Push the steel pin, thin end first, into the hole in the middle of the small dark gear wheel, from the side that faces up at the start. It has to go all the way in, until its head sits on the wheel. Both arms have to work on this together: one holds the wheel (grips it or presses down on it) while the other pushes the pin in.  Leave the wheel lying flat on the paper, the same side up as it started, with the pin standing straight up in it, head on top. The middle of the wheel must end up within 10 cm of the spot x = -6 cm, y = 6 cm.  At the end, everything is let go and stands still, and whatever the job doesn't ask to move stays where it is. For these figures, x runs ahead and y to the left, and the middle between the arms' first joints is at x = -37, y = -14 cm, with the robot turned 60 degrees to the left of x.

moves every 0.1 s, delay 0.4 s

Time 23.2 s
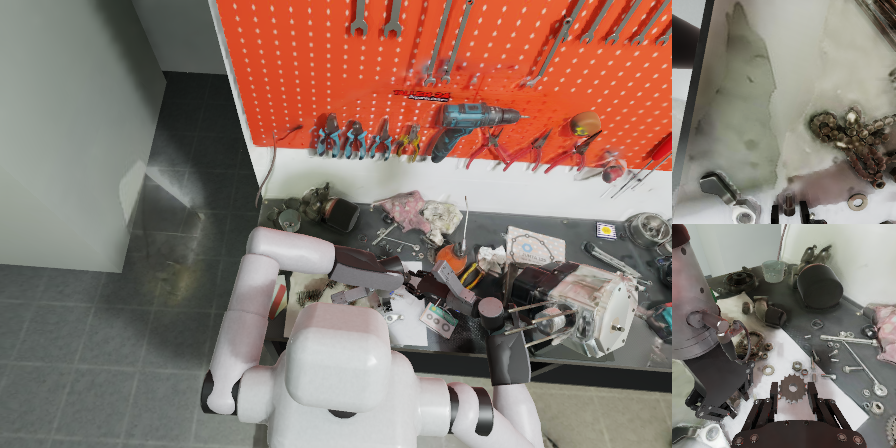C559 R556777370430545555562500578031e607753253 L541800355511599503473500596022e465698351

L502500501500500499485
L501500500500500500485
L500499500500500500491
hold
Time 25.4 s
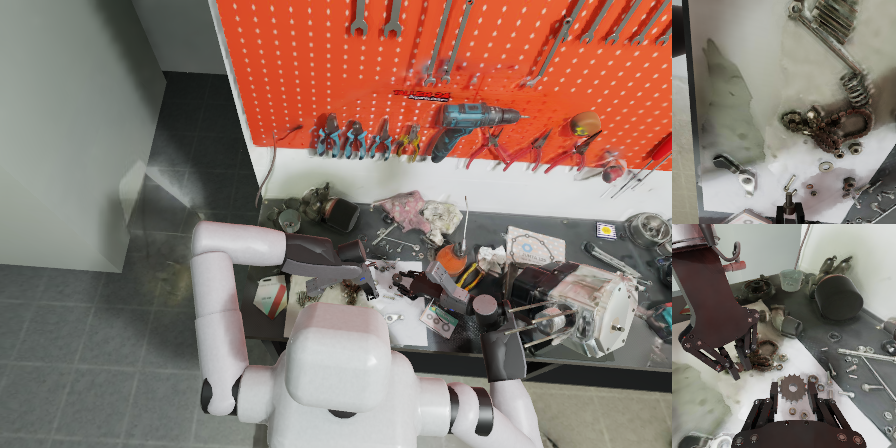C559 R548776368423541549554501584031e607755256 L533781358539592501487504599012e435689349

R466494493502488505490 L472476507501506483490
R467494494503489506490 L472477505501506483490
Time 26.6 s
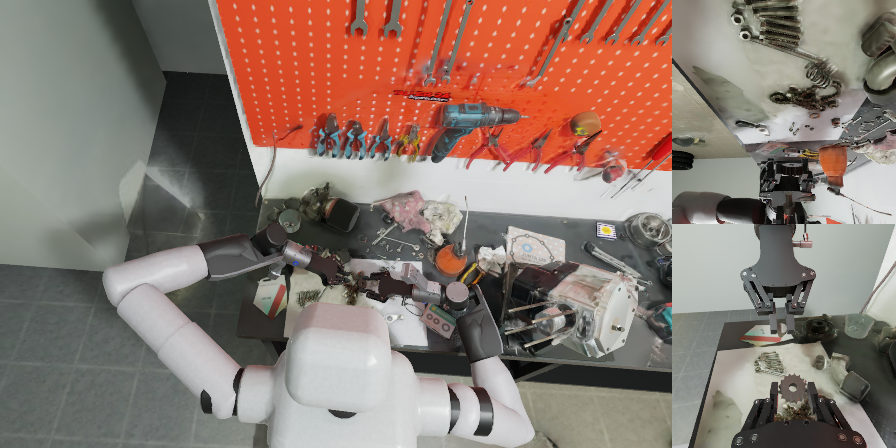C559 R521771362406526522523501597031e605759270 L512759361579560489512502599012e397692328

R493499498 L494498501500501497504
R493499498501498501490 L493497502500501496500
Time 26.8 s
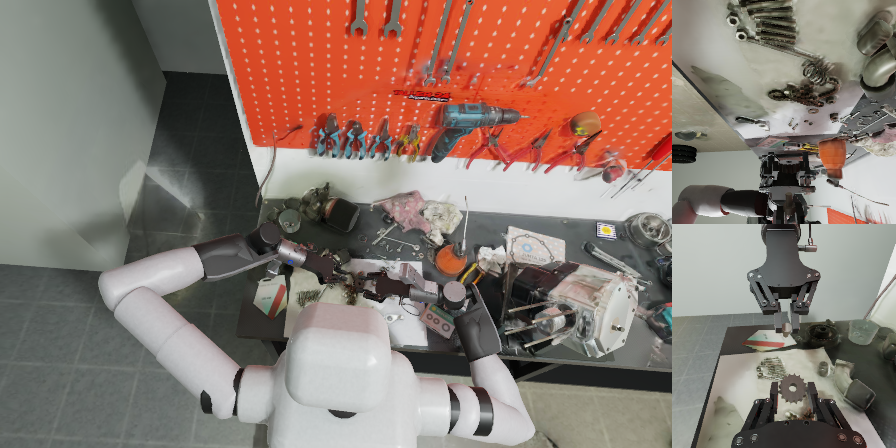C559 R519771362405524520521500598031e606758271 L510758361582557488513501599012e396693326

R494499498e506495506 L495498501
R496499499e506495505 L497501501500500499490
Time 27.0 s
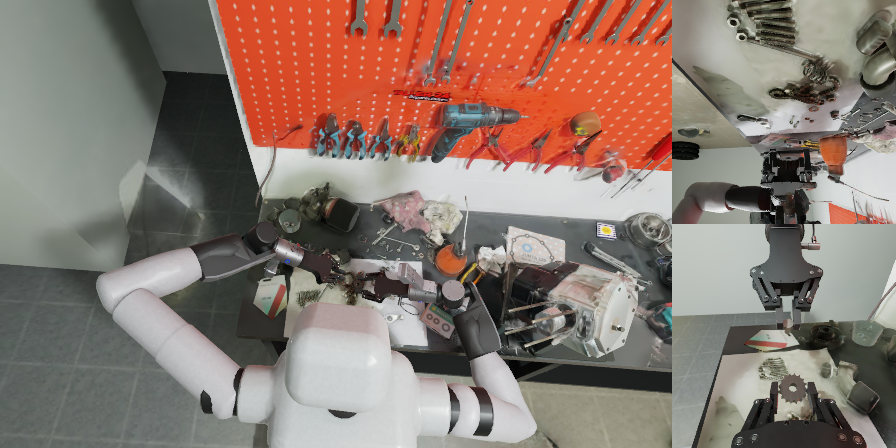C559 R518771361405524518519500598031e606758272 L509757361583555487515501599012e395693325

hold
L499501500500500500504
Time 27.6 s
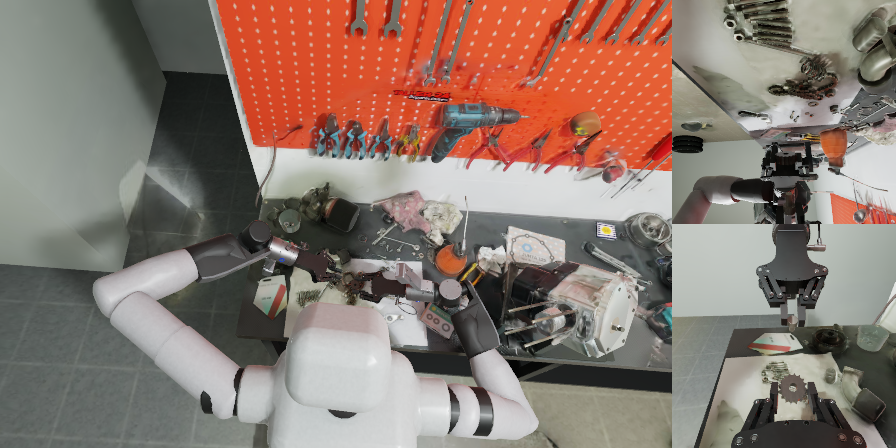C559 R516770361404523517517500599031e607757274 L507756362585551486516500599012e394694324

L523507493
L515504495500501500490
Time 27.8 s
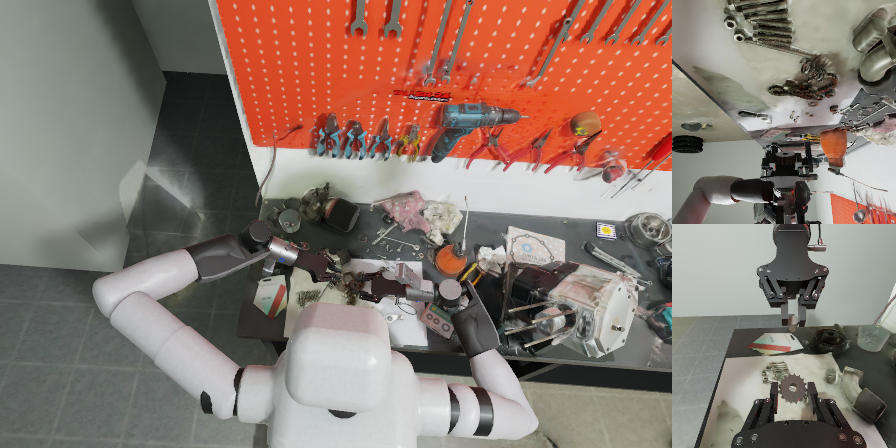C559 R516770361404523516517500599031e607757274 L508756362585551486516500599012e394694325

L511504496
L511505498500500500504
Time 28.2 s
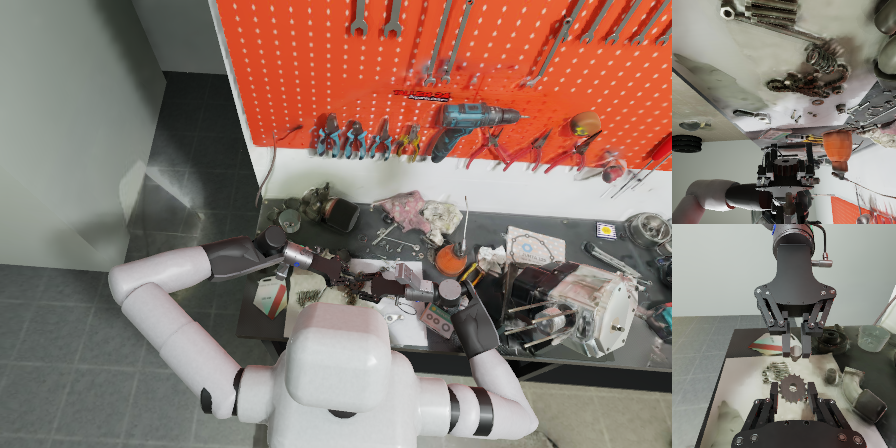C559 R516770360404523516517500599031e607757274 L517760360585551486516501599012e399695330

L507503499
L503504500500500500504
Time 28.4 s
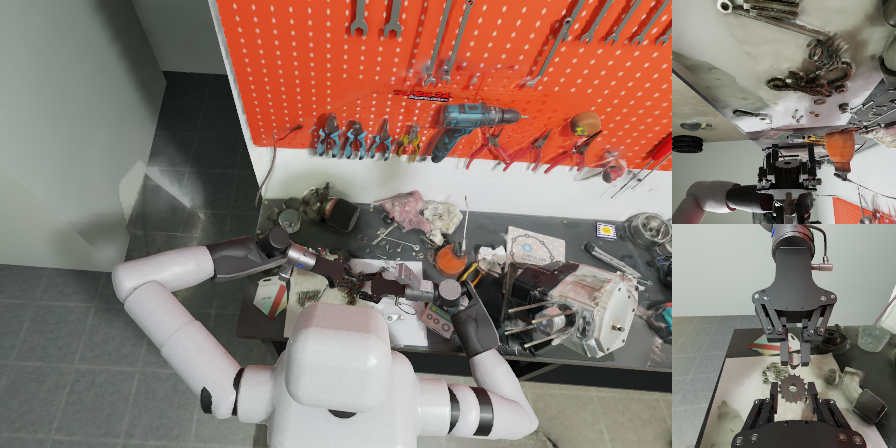C559 R516770360404523516517500599031e607757274 L519761359585551486517500599012e400695331

L500506500
L498507501500500500490
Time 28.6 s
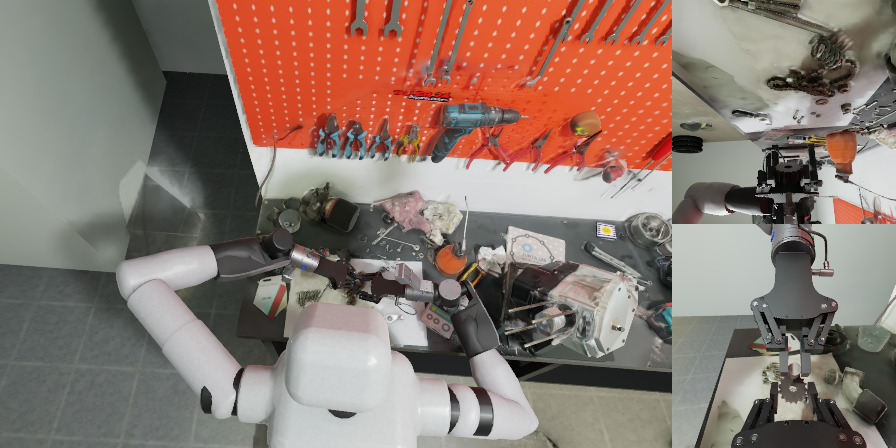C559 R516770360404523516517500599031e607757274 L521762359585551486517500599012e402696333

L498505500
L499503500500500500504
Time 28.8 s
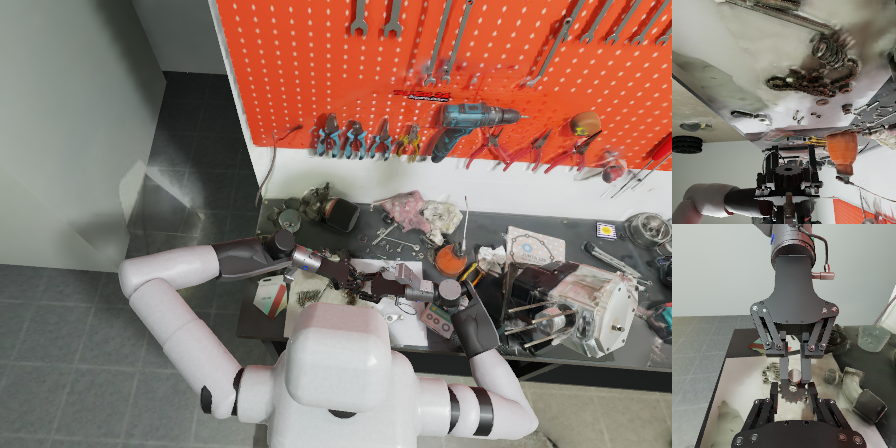C559 R516770360404523516517500599031e607757274 L522762359585551486517500599012e402696333

hold
L500501500500500500490
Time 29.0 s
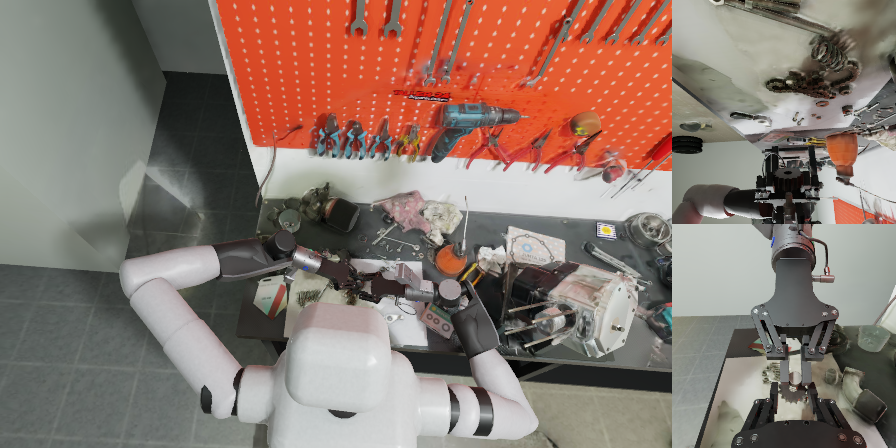C559 R516770360404523516517500599031e607757274 L522763359585551486517500599012e402696333

hold
L500500500500500500504
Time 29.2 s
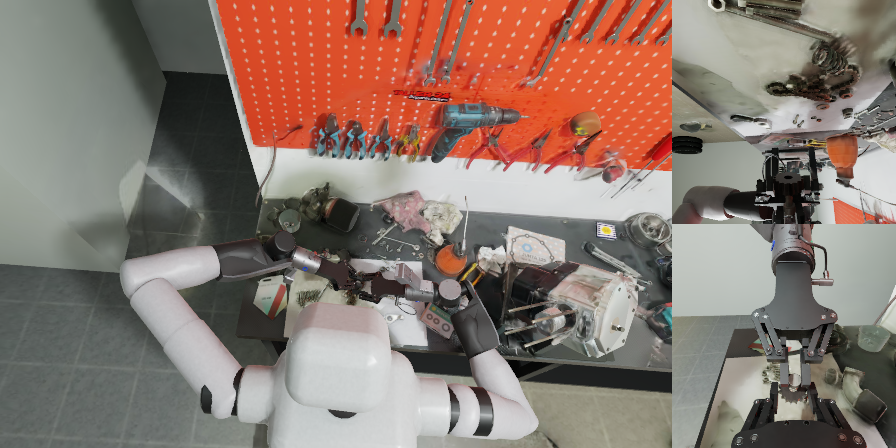C559 R516770360404523516517500599031e607757274 L521764359585551486517500599012e402697334

L499503500
L498506500500500500490
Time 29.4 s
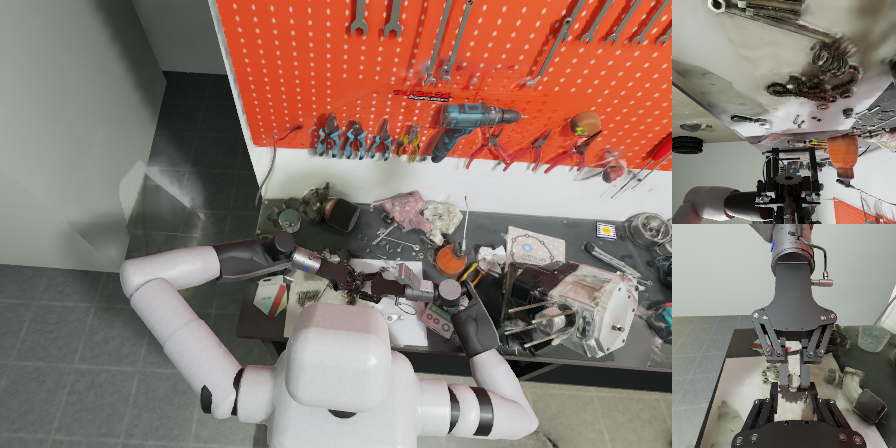C559 R516770360404523516517500599031e607757274 L521764359585551485517500599012e402697334

L498505500
L499502501500500500504
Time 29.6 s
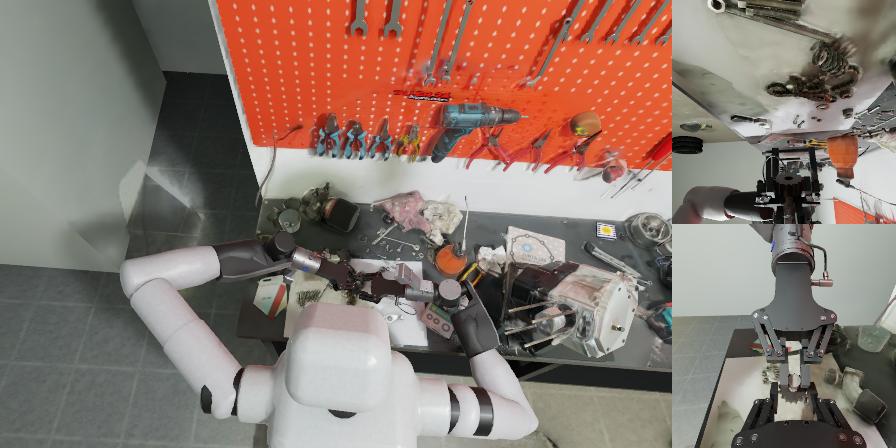C559 R516770360404523516517500599031e607757274 L521764359585551486517500599012e402697334

L499501502
L499501500500500500490
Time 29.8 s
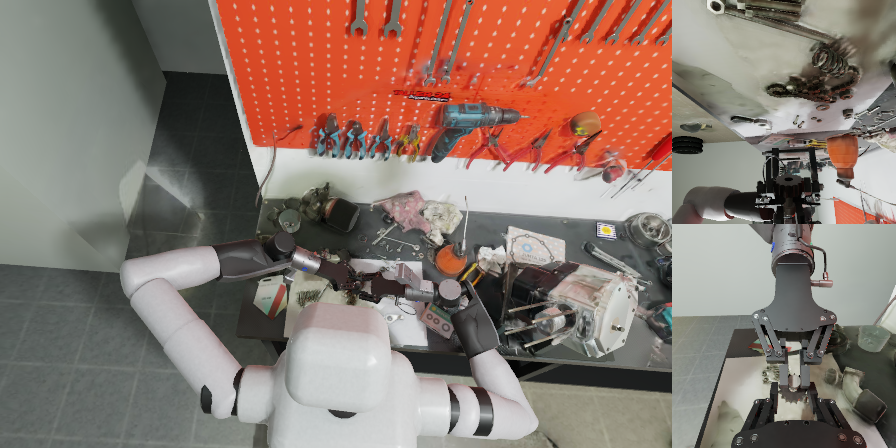C559 R516770360404523516517500599031e607757274 L521765359585551485517500599012e402697334

L499501497
L499503498500500500504
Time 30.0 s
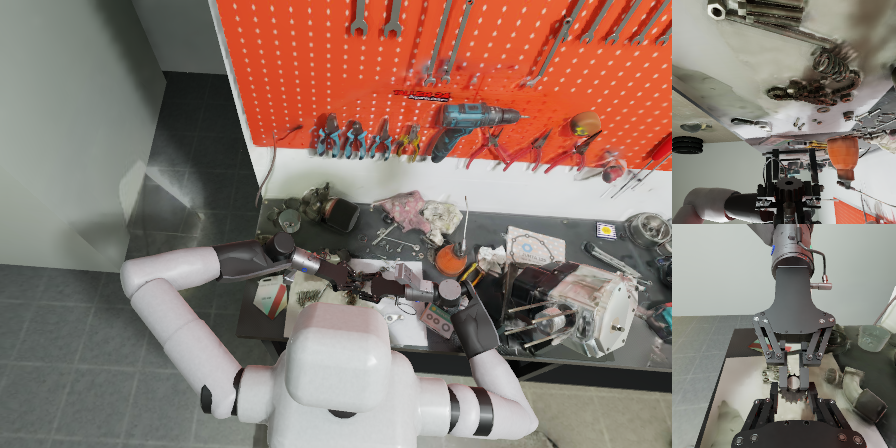C559 R516770360404523516517500599031e607757274 L521766359585551485517500599012e402697334

L499504500
L499503501499500500490
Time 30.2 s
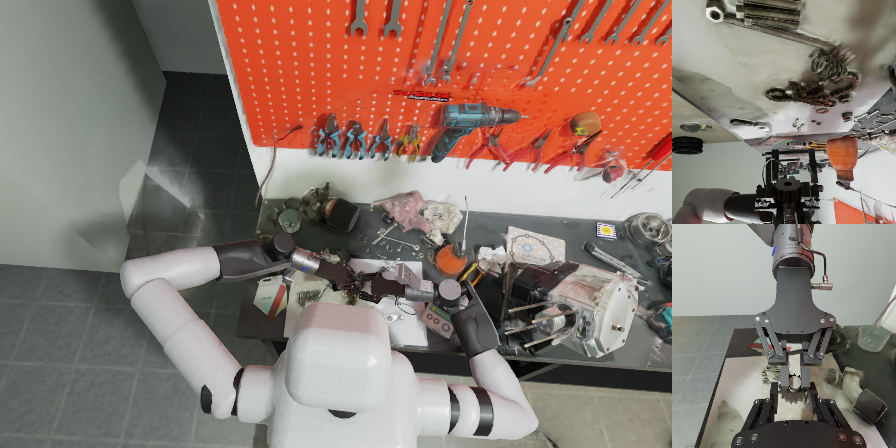C559 R516770360404523516517500599031e607757274 L521766359585551486517500599012e402697333

hold
L500500500500500500504
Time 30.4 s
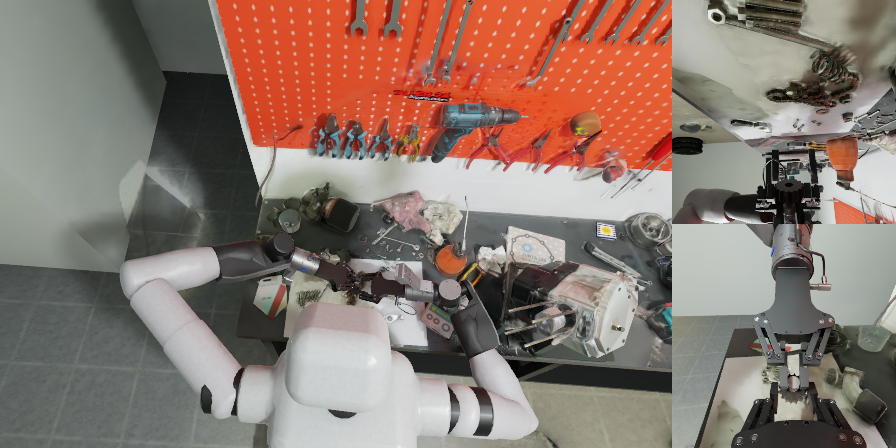C559 R516770360404523516517500599031e607757274 L520766359585551486517500599012e402698333

hold
L501500499500500500490
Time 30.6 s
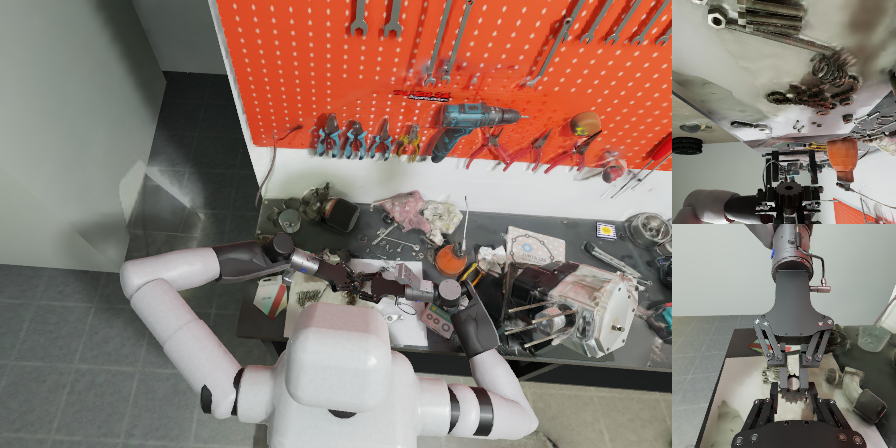C559 R516770360404523516517500599031e607757274 L520767359585551486517500599012e402698333

L500502499
L499503499500500500504
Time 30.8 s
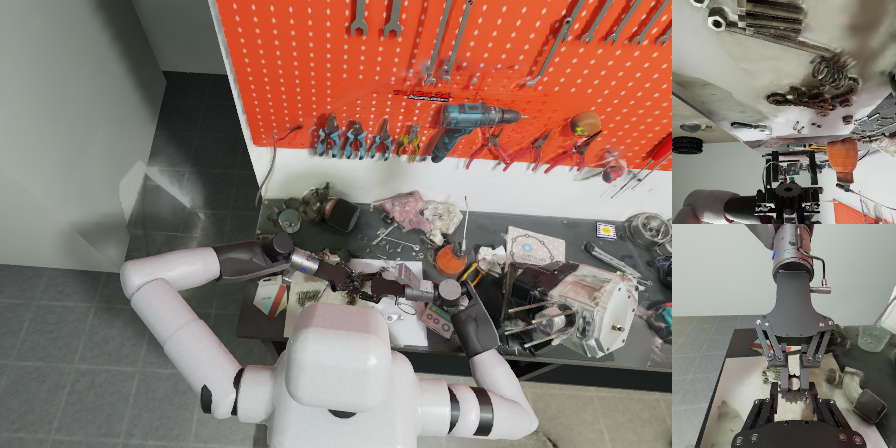C559 R516770360404523516517500599031e607757274 L520767359585551485517500599012e402698333

L498504500
L498504500500500500490
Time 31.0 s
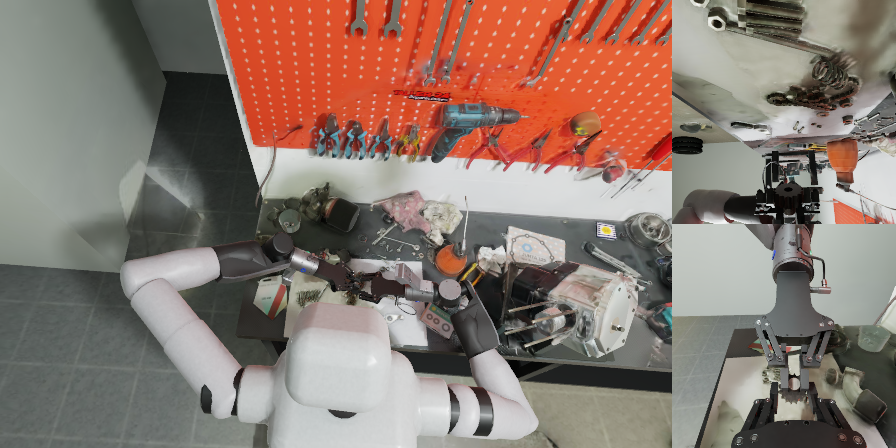C559 R516770360404523516517500599031e607757274 L520767359585551486517500599012e402698333

L499503500
L499502500500500500504
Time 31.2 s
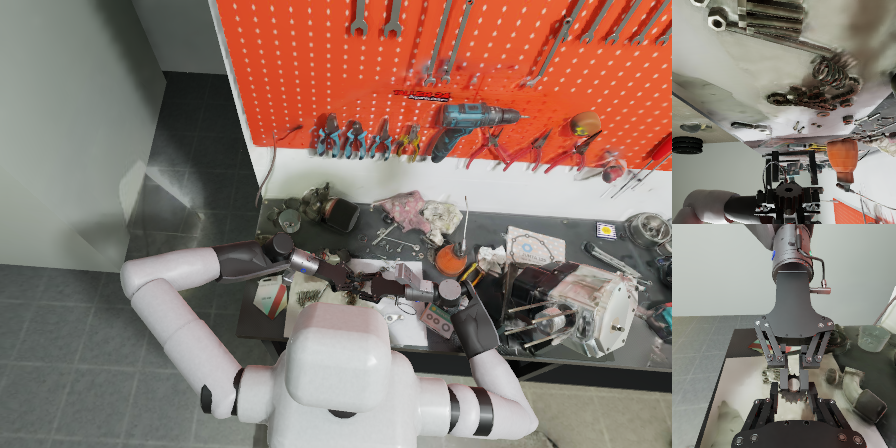C559 R516770360404523516517500599031e607757274 L520767359585551486517500599012e402698333

hold
L499502500500500500490
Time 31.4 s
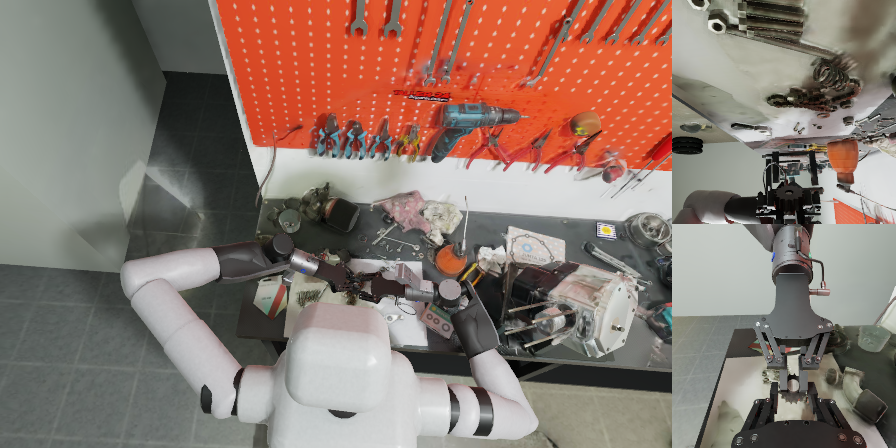C559 R516770360404523516517500599031e607757274 L520768359585551486517500599012e402698333

hold
L499502500500500501504
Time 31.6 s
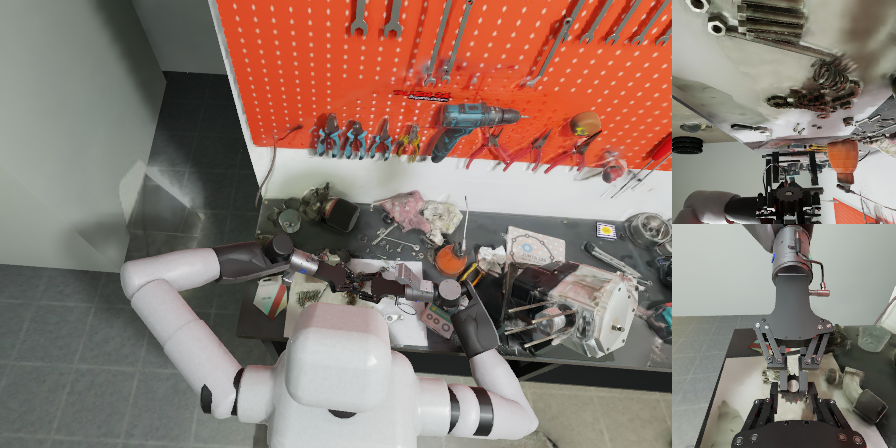C559 R516770360404523516517500599031e607757274 L520768359585551486517500599012e402698333

hold
L500500500500500501509
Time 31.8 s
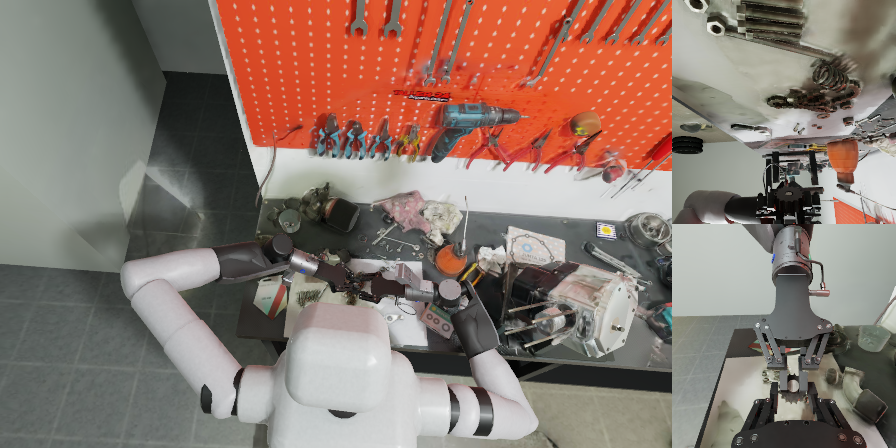C559 R516770360404523516517500599031e607757274 L520768359585551485517500599012e402698333

L501498499
L501498499500500500514
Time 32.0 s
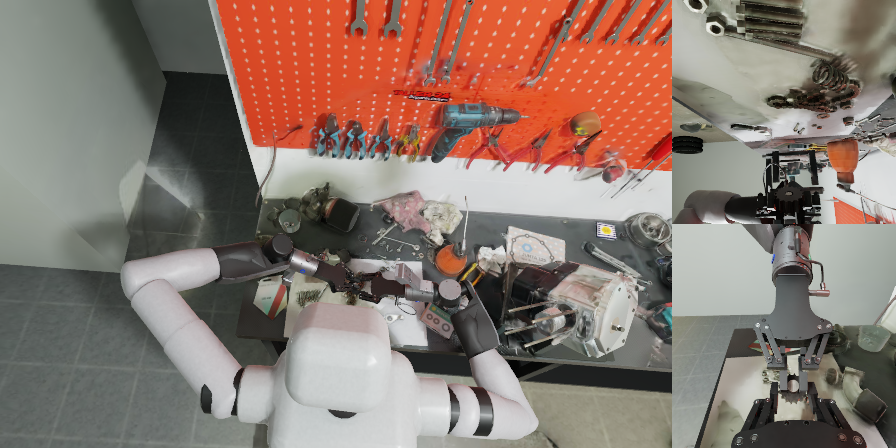C559 R516770360404523516517500599031e607757274 L520768359585551485517500599012e402699333

L501498499
L501498499500500500496
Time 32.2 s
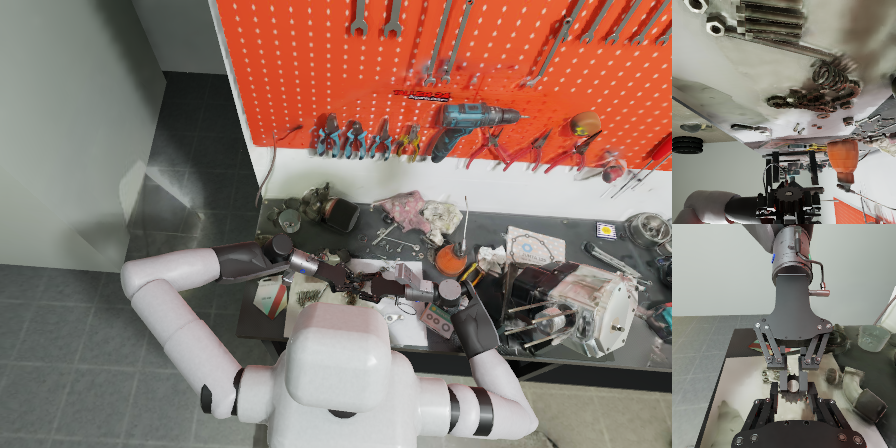C559 R516770360404523516517500599031e607757274 L520768359585551485517500599012e402698333

L501498499
L501498499
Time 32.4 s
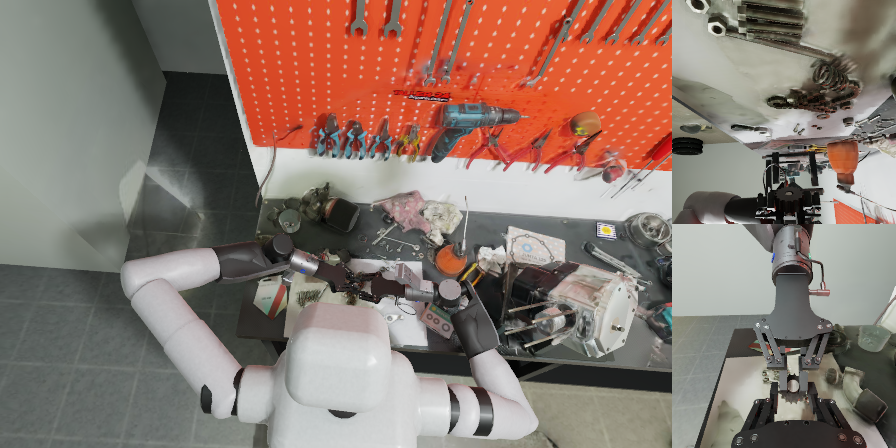C559 R516770360404523516517500599031e607757274 L520768359585551486517500599013e402698333

L501498500
hold
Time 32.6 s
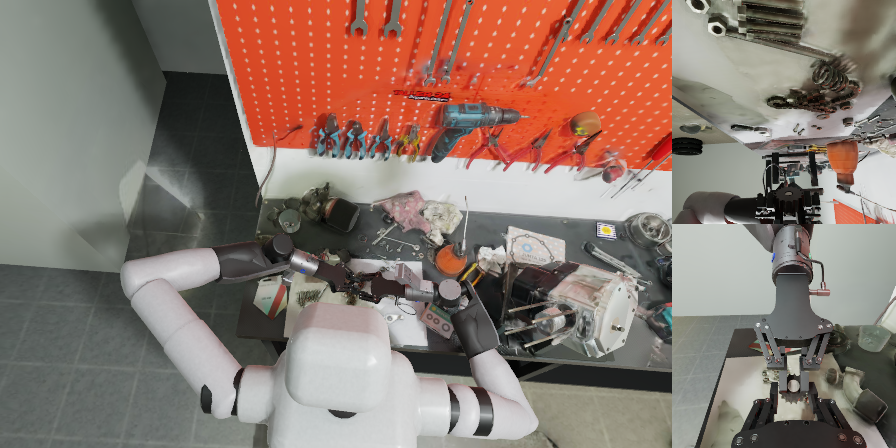C559 R516770360404523516517500599031e607757274 L520768359585552486517500599013e402698333

hold
hold
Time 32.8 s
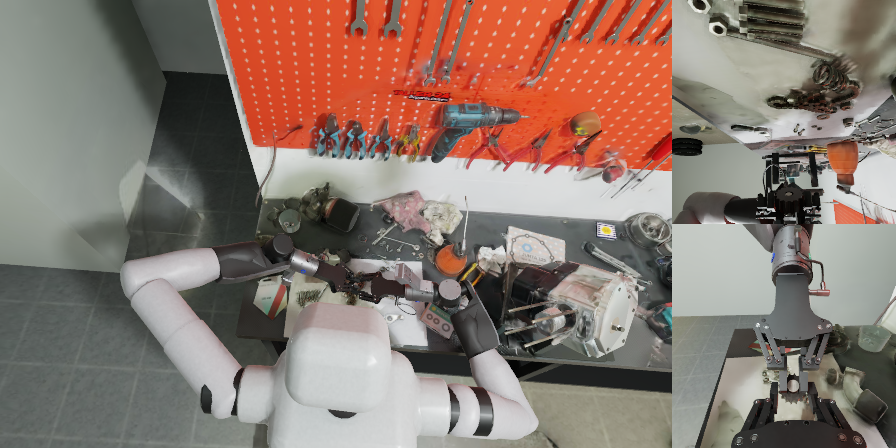C559 R516770360404523516517500599031e607757274 L520768359584552486517500599012e402698333

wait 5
L493496501
L487492502
R509509498498505495490 L479485504
R518518497496510489490 L472480506
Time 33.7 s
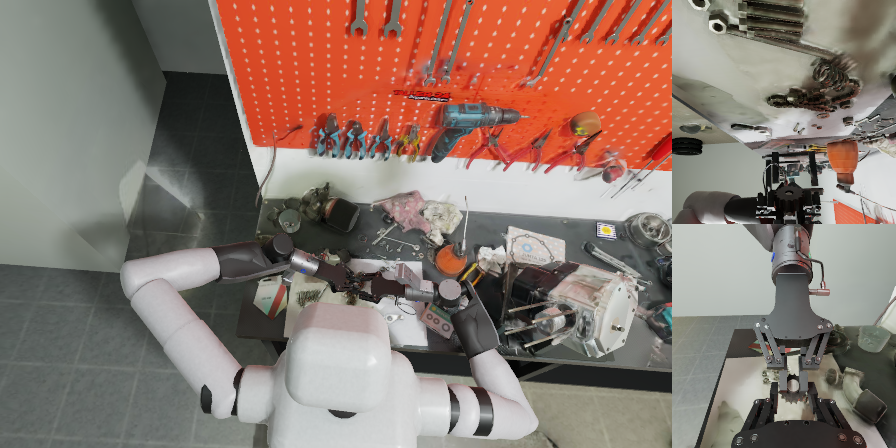C559 R516770360404523516517500599031e607757274 L520768359585552486517500599012e402698333

R511511492497506492490e514487486 L481487507
R510512491497505492490e512487487 L478494506500499500512
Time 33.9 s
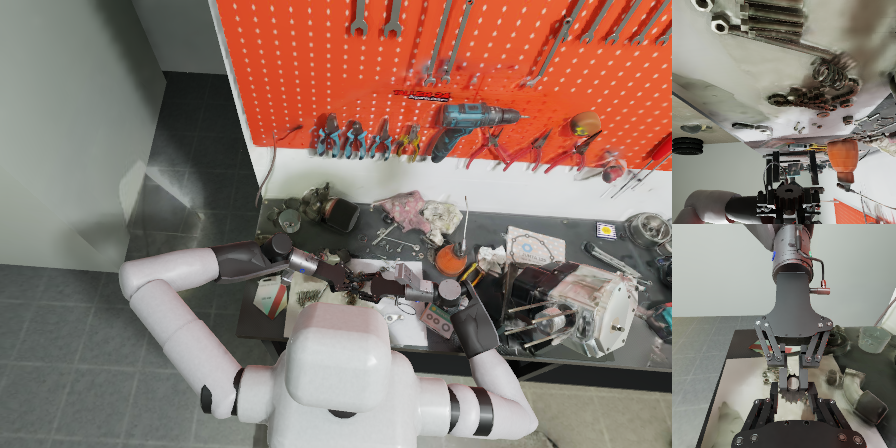C559 R515770360404522516516500599031e607757274 L519766359585551485517500599013e401697332

R514518491495508490490 L469496504500499500512
R512515491496506492490 L471497507500498500508
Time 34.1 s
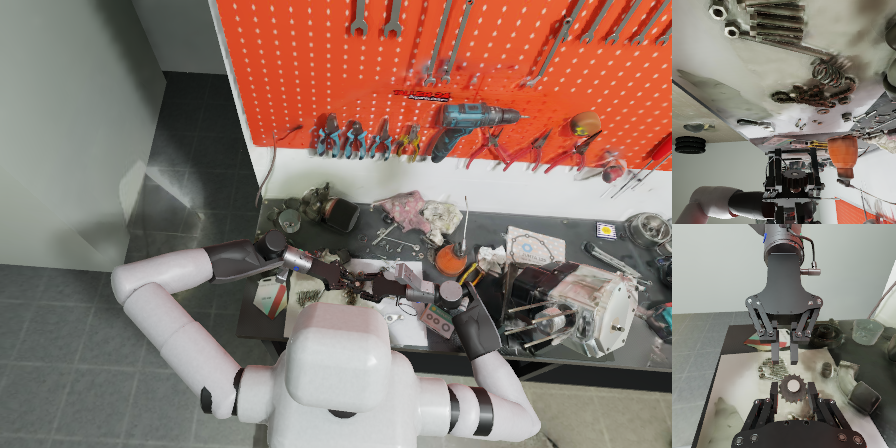C559 R518772361406528521522500597031e609755272 L514763359584551484518501598011e398696330

R512518490496506492490 L471496506
R516524491496509490490 L467496506
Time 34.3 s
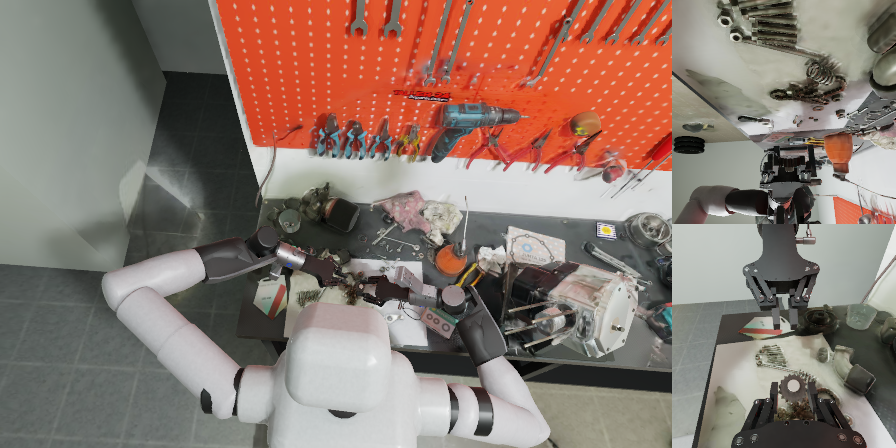C559 R521775360409534526527501596031e611753269 L510760360585551485518500598013e396695326

R512521490497506492490 L472497507
R510519489497505493490 L486500505
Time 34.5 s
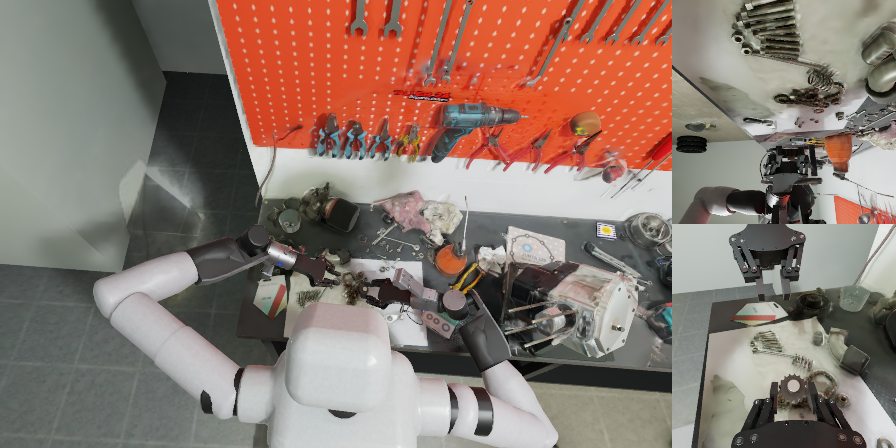C559 R524778359414541530533501594031e614750266 L504759360585551485518501598021e393695323

R510518492497506494490 L495501503
R508516491497504495490 L498502502
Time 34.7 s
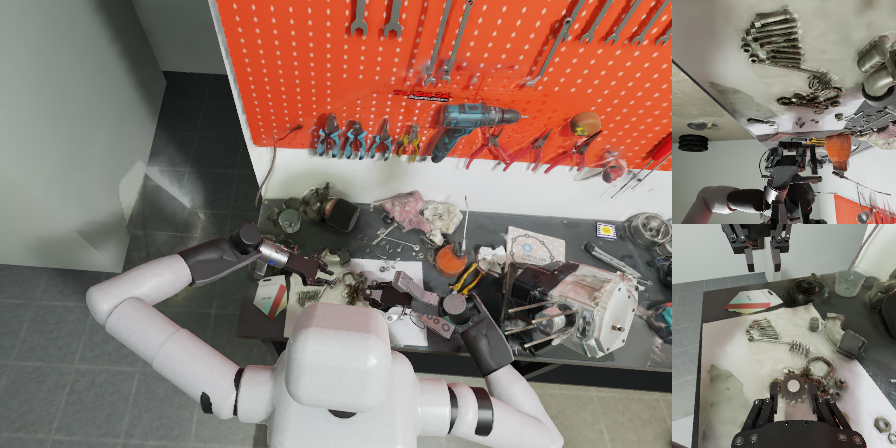C559 R527782359418547534539501592031e615748263 L499758360585551484518501598022e391695320

R506514493497503495490 L498502502
R505511495498503496490 L498502502
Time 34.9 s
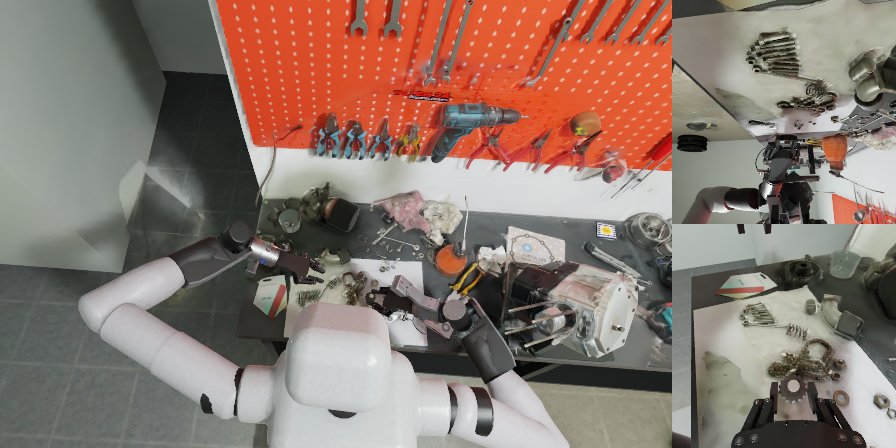C559 R530786357423552537543500590031e616747260 L494757361585551485517501598022e389695317

R502506495 L498502502
R500506496 L499501501
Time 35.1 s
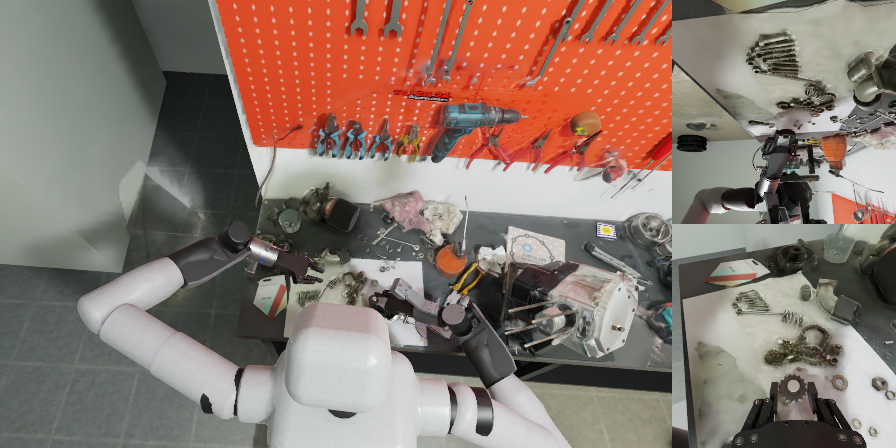C559 R533790356427556539547500588031e616745258 L494757361585551485517501599022e389695317

R499506498
R499508498
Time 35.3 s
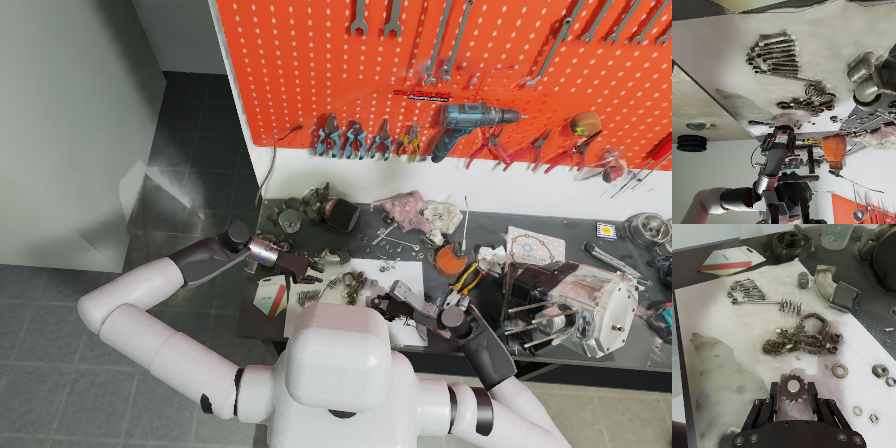C559 R534793356430559540550499587031e616745257 L494757361585551485517501599022e389695317

R498507498
R498506498
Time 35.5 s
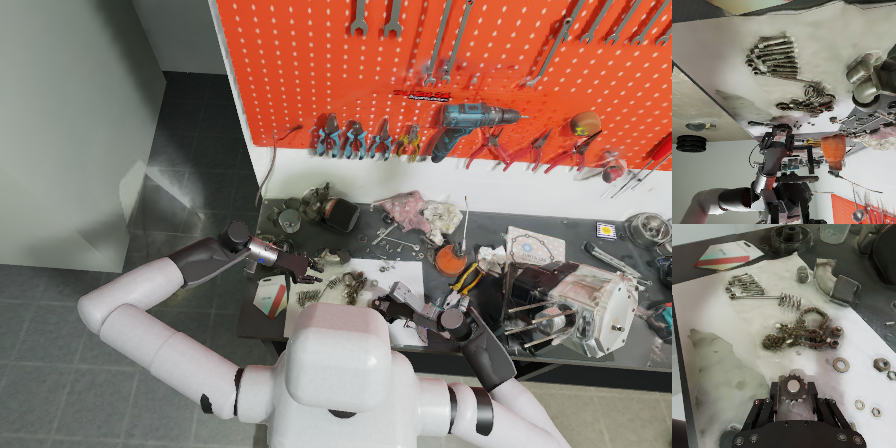C559 R535794355431560541551499586031e616745256 L493758362585551485517501599022e389695317

R498506499
R498504499
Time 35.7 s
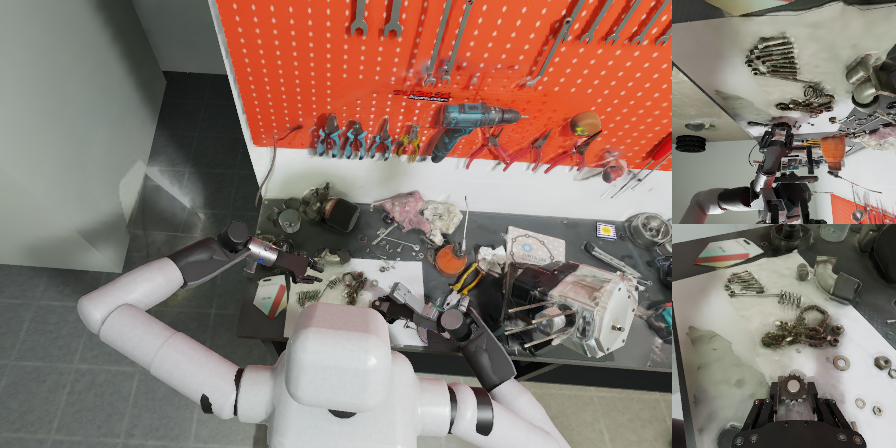C559 R535795355431560541551499586031e616745256 L493758362585551485517501599022e389695316

R498501499
R498499499
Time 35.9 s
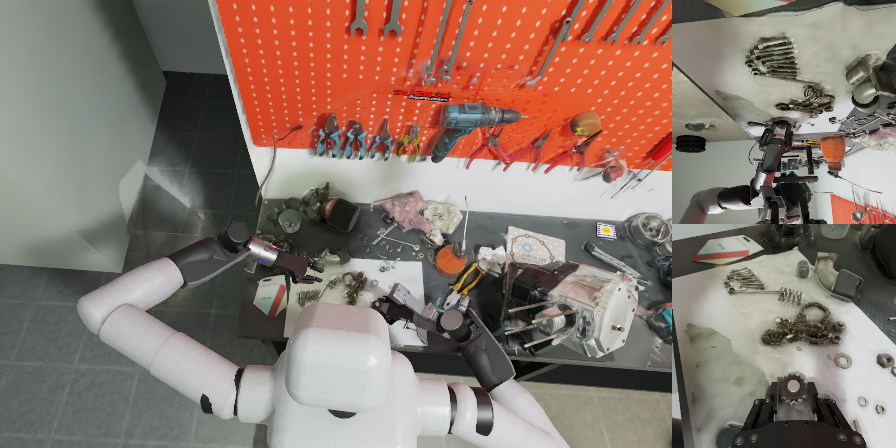C559 R535797355431560541551499586031e616745256 L493758362585551485517501599022e389695316

R498499499
R498500498
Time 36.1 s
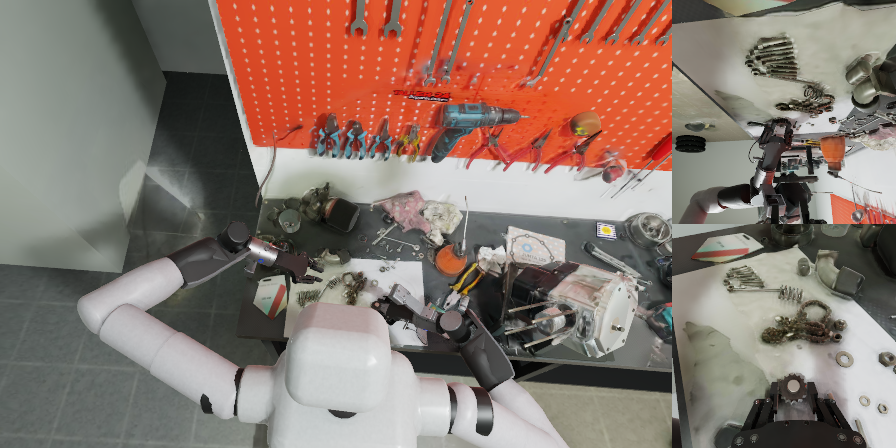C559 R535798355431560541551499586031e616745256 L493758362585551485517501599022e389695316

R498500499
hold
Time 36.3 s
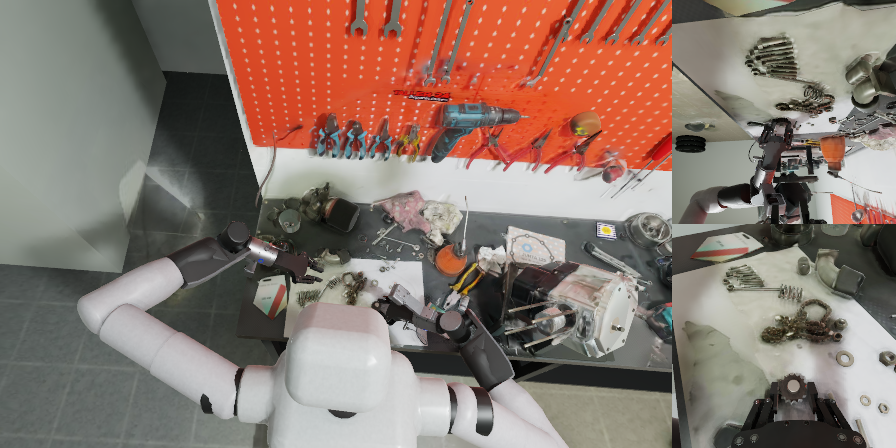C559 R535798355431560541551499586031e616746256 L493758362585551485517501599022e389695316

hold
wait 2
R500500500500500500515
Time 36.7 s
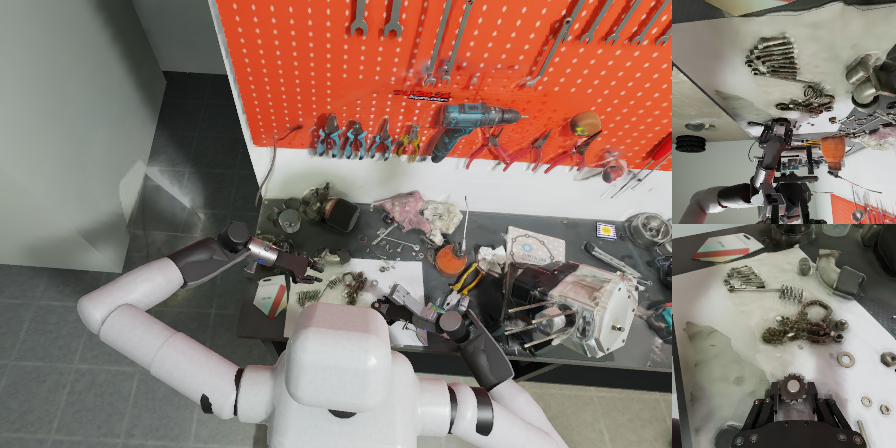C559 R535798355431560540550500586031e616746256 L493758362585551485517501599022e389695316

R500500500500500500515
R500500500500500500513
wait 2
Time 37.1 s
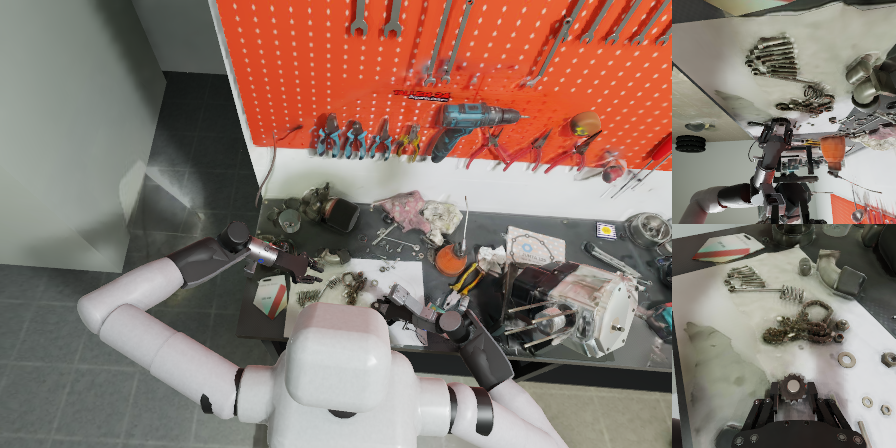C559 R535798354431560540550500586031e615746256 L493758362585551485517501599022e389695316

hold
hold
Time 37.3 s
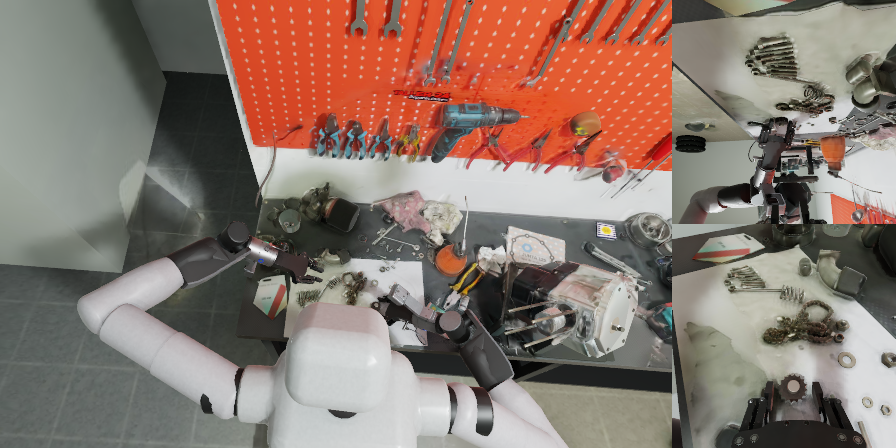C559 R535798354431560540550500586043e615746256 L493758362585551485517501599022e389695316

R500485500
R500470500
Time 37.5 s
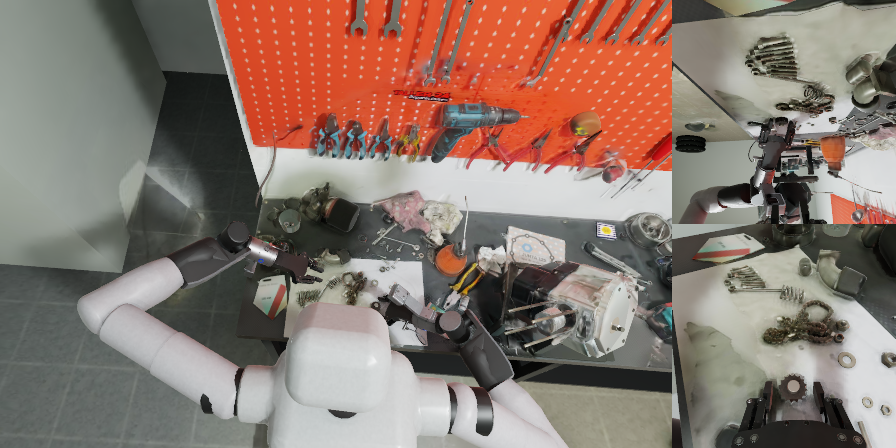C559 R534798354431560540550500586044e616746256 L493758362585551485517501599022e389695316

R504455499
R507448496
R505468498
R502491499
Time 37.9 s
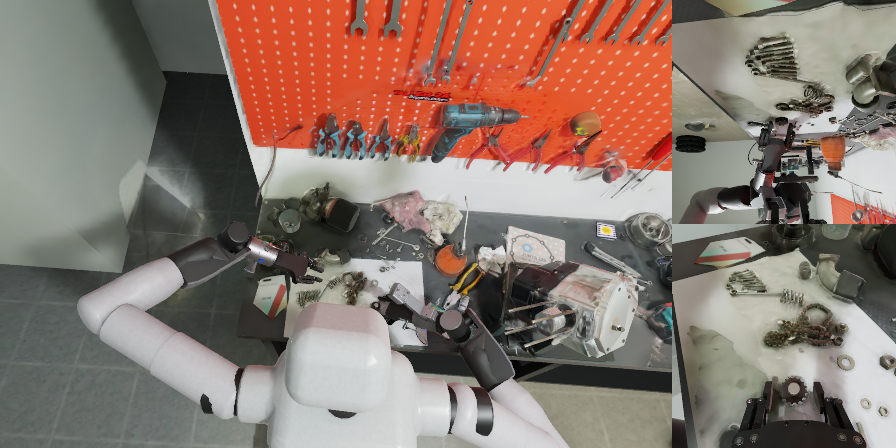C559 R534794354431560540550500586044e616745256 L493758362585551485517501599022e389695316

hold
hold
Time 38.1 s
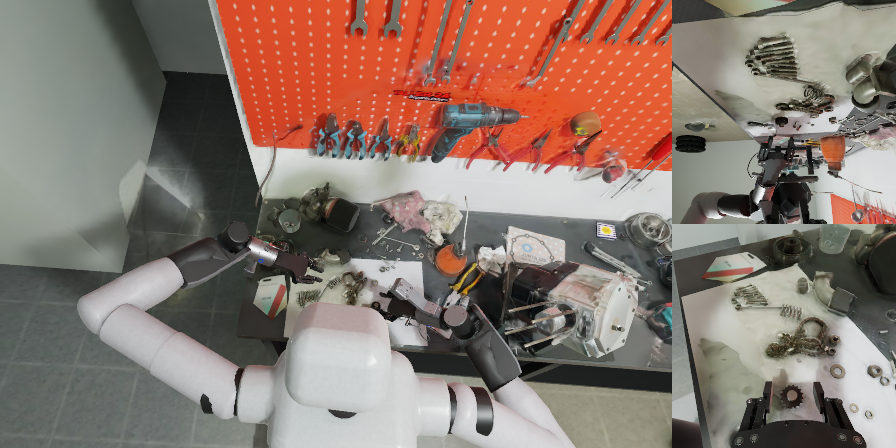C559 R535784354431560540551501586044e618742256 L493758362585551485517501599022e389695316

hold
hold
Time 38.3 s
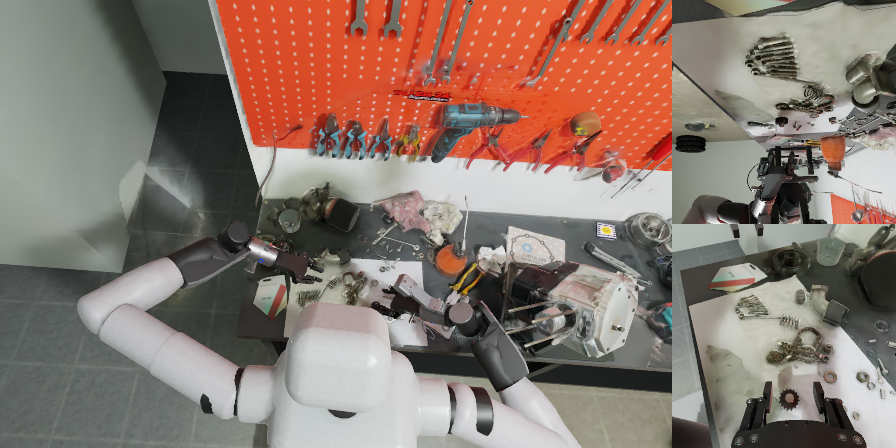C559 R536779354431560541550499586044e619740256 L493758362585551485517501599022e389695316

hold
hold
